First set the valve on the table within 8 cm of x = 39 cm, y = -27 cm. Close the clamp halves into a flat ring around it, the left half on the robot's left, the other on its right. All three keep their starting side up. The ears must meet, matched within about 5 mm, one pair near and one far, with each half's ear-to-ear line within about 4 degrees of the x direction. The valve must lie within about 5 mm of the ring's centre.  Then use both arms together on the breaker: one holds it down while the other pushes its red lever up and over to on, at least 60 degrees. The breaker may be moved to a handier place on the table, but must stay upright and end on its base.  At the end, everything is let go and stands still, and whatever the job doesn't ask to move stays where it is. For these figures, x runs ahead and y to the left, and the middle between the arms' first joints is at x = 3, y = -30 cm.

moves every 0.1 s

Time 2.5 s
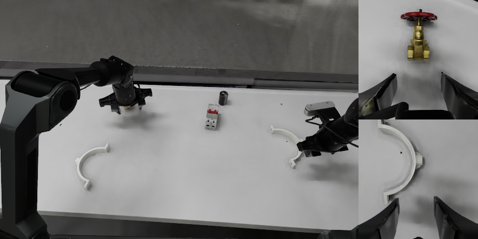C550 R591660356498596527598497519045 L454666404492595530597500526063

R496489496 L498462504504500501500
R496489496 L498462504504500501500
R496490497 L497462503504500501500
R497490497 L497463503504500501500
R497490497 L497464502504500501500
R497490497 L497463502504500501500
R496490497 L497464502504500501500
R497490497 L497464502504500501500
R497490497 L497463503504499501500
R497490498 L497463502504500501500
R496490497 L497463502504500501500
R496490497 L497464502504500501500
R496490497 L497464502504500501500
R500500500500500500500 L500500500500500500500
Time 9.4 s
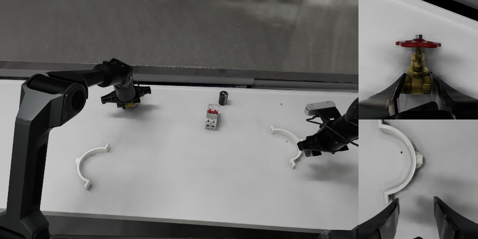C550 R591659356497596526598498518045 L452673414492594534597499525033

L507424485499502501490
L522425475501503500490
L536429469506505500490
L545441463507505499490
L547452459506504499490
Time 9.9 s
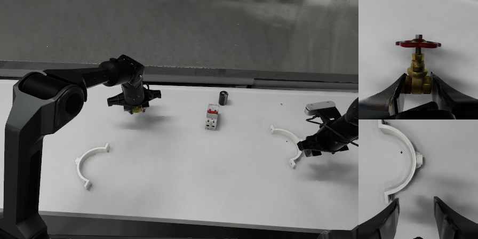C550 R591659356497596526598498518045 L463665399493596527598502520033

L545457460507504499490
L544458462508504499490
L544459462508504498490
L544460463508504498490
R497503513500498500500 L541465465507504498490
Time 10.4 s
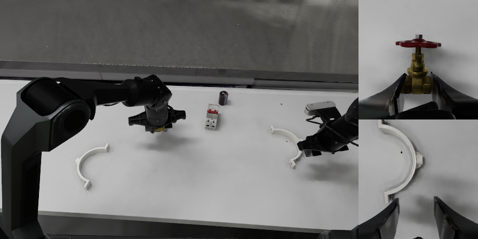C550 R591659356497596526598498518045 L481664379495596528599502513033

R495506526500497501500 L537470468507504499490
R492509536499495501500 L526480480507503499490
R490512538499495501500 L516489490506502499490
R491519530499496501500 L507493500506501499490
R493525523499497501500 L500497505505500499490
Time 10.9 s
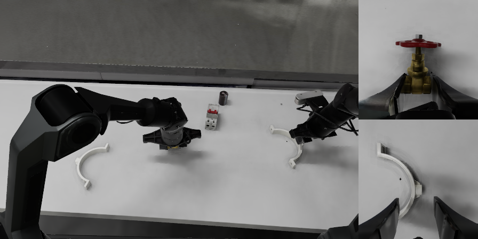C550 R589664370494597525597499525045 L491671369497595530600500508033

R496527513 L499496507505500500490
R498525508 L500495509506501500490
R499515505 L497492506504500501490
R499508502 L495491503503499502490
R498503500 L493491501
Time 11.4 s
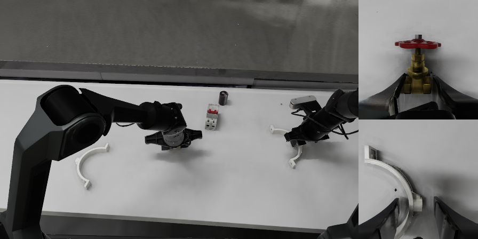C550 R589671372493597525597500525045 L492673372501594535600497507033

R498502499 L493491500
R498502499 L493491500
R498502499 L493491500500499503490
R498502499 L492491499500499503490
R498501499 L493491500500499503490
R498501499 L493491500500499503490
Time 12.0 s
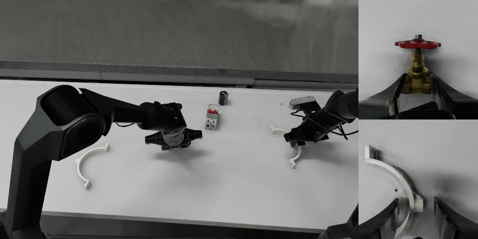C550 R588671372493596525597500525045 L492673372501594535600497507033

L493491499500499503490
L493491499501499503490
L493491499501499503490
L493491500500499503490
R500500500500500500460 L493490500500499503517
R500500500500500500460 L492489500500499503517
R500500500500500500472 L492476499500499503514
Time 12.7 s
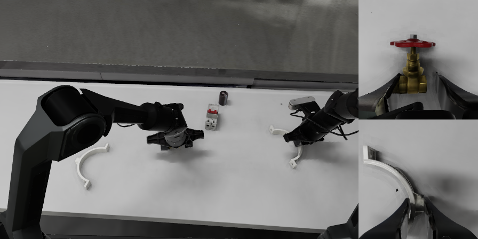C550 R588672372493596525597500526018 L494673372503593536600495505048

R500500500500500500483 L488463498500498504500
R500500500500500500483 L487446498500498504500
R500500500500500500483 L488429500501497504500
R500490500 L480423499503500502500
R500482500500501500490 L470428494503502501500
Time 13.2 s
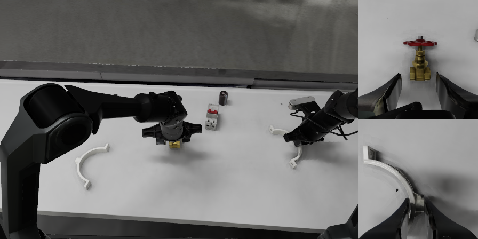C550 R588671372493597525597500525018 L490662370499595532600499505049

R500465500500502500490 L451449485502504501500
R500450501501503500490 L438468478501506502500
R489443500501504500490 L433479476501507501500
R477442499500505500490 L435482477501508500500
R459460497499506500490 L437483478502509500500
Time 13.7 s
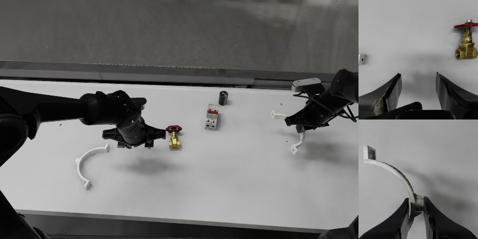C550 R583653372494596526598500521018 L465658361501596529600500496049

R447476496499506500490 L437486478502509500500
R440489496500507500490 L437488477501509501500
R438493497500507500490 L438490477501509501500
R439495497501507500490 L438492476500509501500
R439495499501507500490 L438494476500510501500
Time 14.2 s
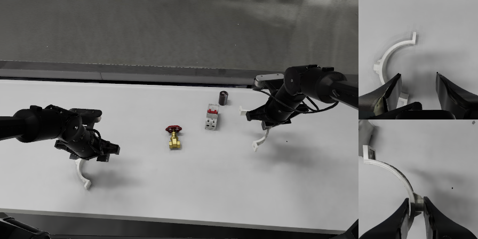C550 R556649371495597526599502514018 L437658351503596527599501486049

R439496500501507500490 L439496476500511501500
R439497500500508499490 L440497475500511501500
R440497500500508499490 L463495484500509500500
R440497500501508499490 L486492492500506499500
R440496500501507499490 L502491496500503498500
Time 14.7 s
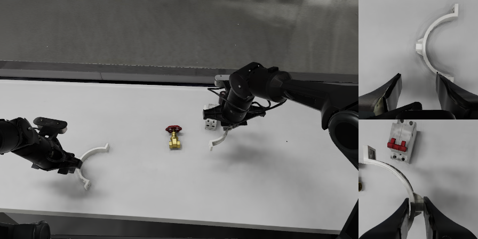C550 R528649370496597525600503504018 L418659345504596527597503476049

R441495500501507499490 L505491497
R449506501502508498490 L505492497499501497500
R458518502502510498490 L505492497499501497500
R477514504502507498490 L505492497499501497500
R493504506503504498490 L506492498
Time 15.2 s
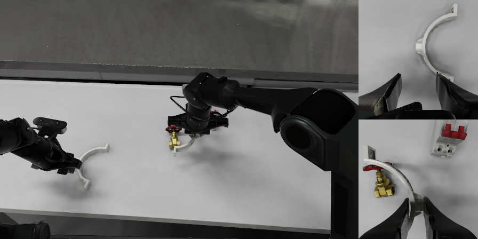C550 R508657369500597523600501494018 L418659345504596527597503475049

R502493508504501499490 L506492498
R503489508504500499490 L506492497
R503489508504500499490 L506492498
R503489508504500499490 L506492498
R503489508504500499490 L506492497
R503490508504500499490 L506492498
R503490507504500499490 L506492498
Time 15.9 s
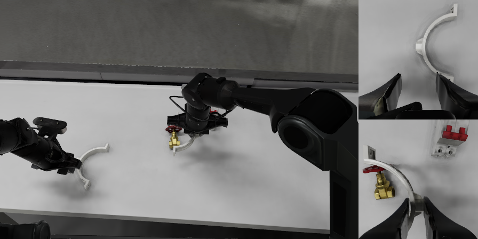C550 R508657370500597524600501494018 L418659345504596527597503475049

R503491506503500499490 L506492498
R503492505 L506492498
R503492505 L506492498
R503492504 L505493499
R503492504 L503495500
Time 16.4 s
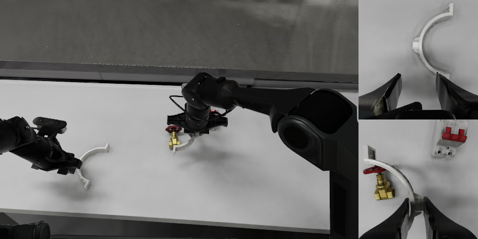C550 R508656370500597524600501494018 L419658344506596526597500475049

R503492504 L501497501
R503492504
R503492504
R502493504
R502494503
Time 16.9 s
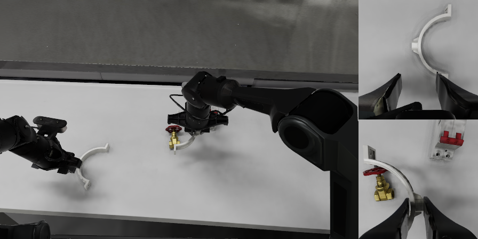C550 R509656371501597525600500494018 L420658344507596526597500475049

R501496502
R501497501
R501497501
R501497501
R501497501
R501497501
R501497501
R501497501
R501498501
hold
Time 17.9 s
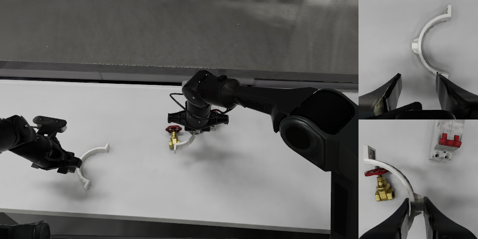C550 R509655371501597526600500494018 L420658345507596526597500475049

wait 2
R497514507 L503508514500499500495
R494527513 L507516529500499500495
R493539514 L507525536
R493544512500499500490 L507530536
R494539508 L504532524
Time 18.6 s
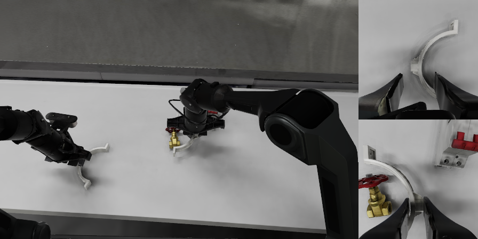C550 R508665375502597525600499494018 L422666354507597524597499476045

R495533505 L502532514
R496521502 L500521507
R498512500 L500510502
R499507499 L500504498
R500505499 L500502497
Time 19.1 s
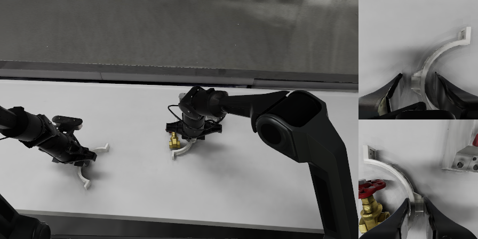C550 R507671376502596526600500494018 L423672357507596526597499477045

R500505499 L500502497
R500505499 L500502497
R500506499 L500502497
R499505499 L500502497
R500505498 L500502497
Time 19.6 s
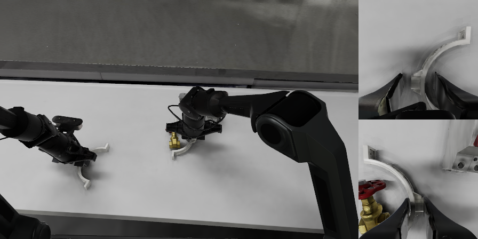C550 R507671376501596526600500494018 L423672357507596526597499477045

R500504498 L500502497
R500504498 L500502498
R500504499
R500504499
R500504499
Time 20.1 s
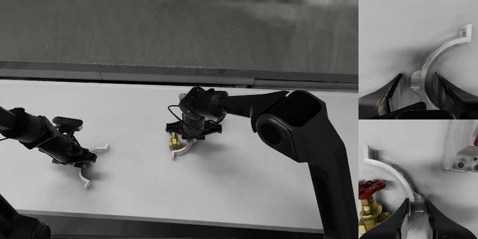C550 R507671376501596526600500494018 L422672357507596526597500476045

R500504499
R500504499
R500503498
R500502499
R500502499
R500502499
R500502499
R500502499
R500502499
R500502499
R500502499
R500502499
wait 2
R500501499500499500519 L500500500500500500460
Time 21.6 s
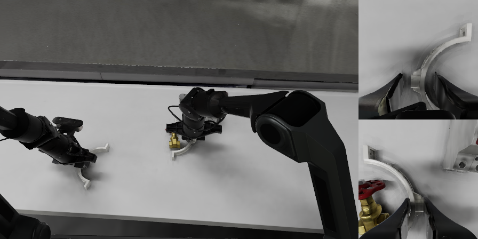C550 R507672376501596526600500494020 L423672357507596526597500476037

R500500499500499500519 L500500500500500500460
R500493499500500500514 L500500500500500500472
R500482500 L500500500500500500483
R500468501 L500500500500500500483
R500455501 L500500500500500500483
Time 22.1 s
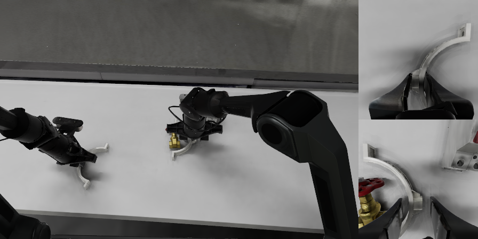C550 R507670375501597526600500495035 L423672357507596526597500476018

R503450504500502501500 L501492500
R508451507500504502500 L501483500500499500490
R518456513498507502500 L509472503500497500490
R526460519498510503500 L517463508500497499490
R531462522497512503500 L533467515501496499490
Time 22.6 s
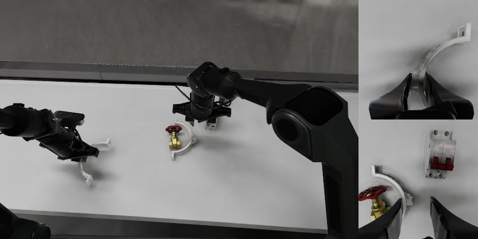C550 R513655380502597524599501487035 L427665358506596526597499478018

R533463523497512504500 L544475520501495499490
R521472514498508503500 L552481522501494499490
R510480505499504502500 L553484524501494500490
R501486500 L553487524500494500490
R497487498 L553487524500494500490
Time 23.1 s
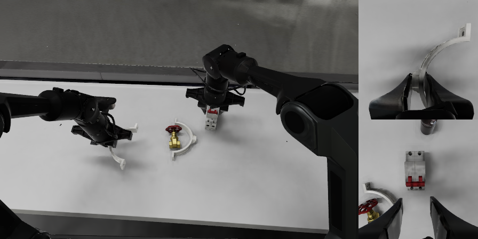C550 R521650385503598522597502477035 L449660365506596526599498484018

R496487498 L553486524500494500490
R497488498 L552485524501494500490
R497488498 L552483524501493501490
R497488498 L551482525502493501490
R497488498 L532484517502495501490
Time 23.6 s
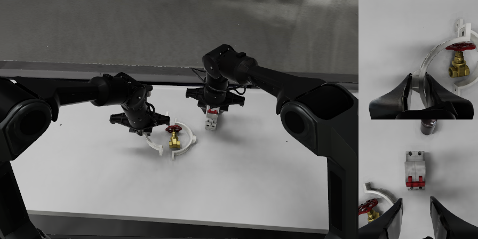C550 R521650385503598521597502477035 L473658373504597524600498492018

R497488498 L513487510502497501490
R497489499 L500488505
R498493500 L497488505503499501490
R498495499 L496487506503500501490
R499496499 L496487506504500501490
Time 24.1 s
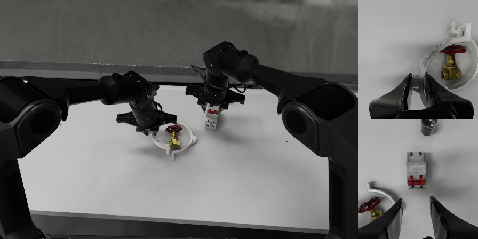C550 R521648385502598522597503477035 L475658373503597523600499493018

R499496499 L496486506504500501490
R499496499 L496486507504500501490
R499496499 L496487506503500501490
R499496499 L496487506503500501490
R499497500 L496487506503500500490
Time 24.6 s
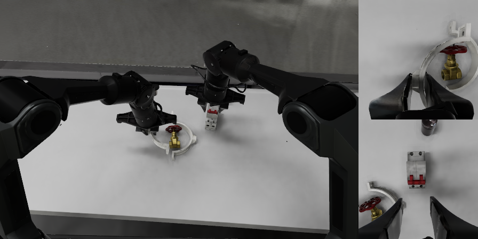C550 R521648385502598522597503477035 L475658374503597524600499493018

R499498500 L497486506503499500490
L497486506503500501490
L497486506503500500490
L497487506503500500490
L497487506504500500490
R499499500500500500527 L493499514504500501490
R500499500500500500527 L489511522505501501490
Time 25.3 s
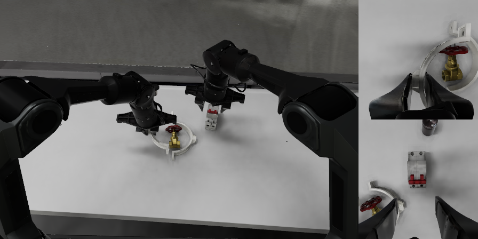C550 R521647385501598522597504477055 L475660374502597523600499493018

R502507514500499500513 L490524522505501501490
R505514528 L494529519505502500490
R507522537500498499500 L501519513505501500490
R511527539 L506507510505501500490
R510533531498499498500 L506495509505500499490
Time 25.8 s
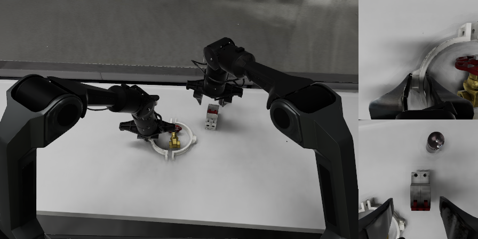C550 R522653397501597523598504480061 L474672378502597525600500493018

R508536524497499498500 L505490508504500500490
R505536515496500498500 L505489506503501500490
R504533510496500498500 L505489506503501500490
R503520505497500499500 L503489505503501501490
R503508502 L502489505
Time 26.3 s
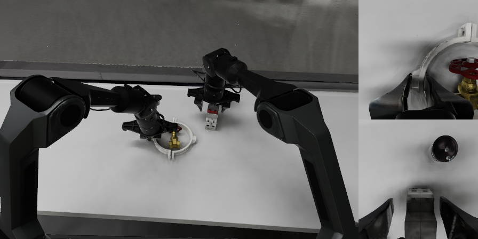C550 R523666401503598518598500481061 L476673379503597526600499493018

R503500502 L500489504
R503499502 L499489504
R503499501 L499489504
R504500501 L499489504
R504500501 L499489504
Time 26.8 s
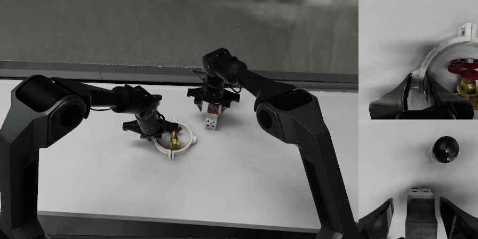C550 R523666402503598518598500482061 L476673379503597526600499492018

R503500501 L499489504
R503500501 L499490504
R503500501 L500490504
R503500501 L501491504
R504500500 L501493503
